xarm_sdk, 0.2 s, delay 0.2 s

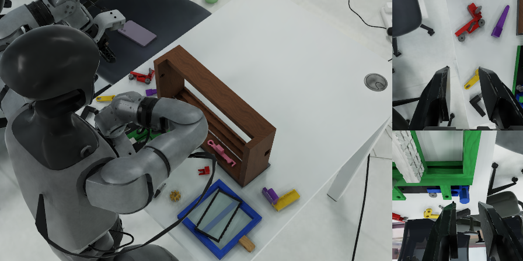R 134 111 66, 7 40 -92, -98 17 0, 24. L 289 271 108, 31 -15 -94, -20 -98 9, 32. Camera -168 -475 1054, 40 38 -84, 69 -72 0
right.set_servo_cartesian([134.0, 110.8, 66.0, -179.8, 23.7, -99.9])
right.set_gripper_position(254)
left.set_servo_cartesian([289.2, 270.9, 108.5, 174.5, -19.3, -9.6])
left.set_gripper_position(338)

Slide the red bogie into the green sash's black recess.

right.set_servo_cartesian([133.9, 110.7, 66.1, -179.8, 23.7, -99.8])
right.set_gripper_position(256)
left.set_servo_cartesian([320.4, 261.6, 94.6, 177.1, -16.9, 9.2])
left.set_gripper_position(336)
